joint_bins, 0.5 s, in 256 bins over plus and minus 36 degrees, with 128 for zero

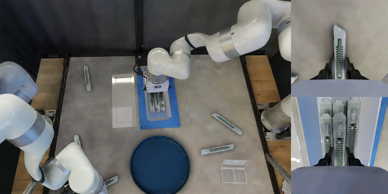R joints -19 28 6 74 -6 45 79, 135 1 55, 0 -1 -100, 5 -100 1, 22. L joints -32 9 -9 34 3 23 113, -259 246 17, 0 1 -100, -91 -42 0, 22. Camera -323 60 978, 43 -1 -90, -3 -100 -1

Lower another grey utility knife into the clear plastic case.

128 128 128 127 128 127 128 108 127 128 128 129 132 130 124 0
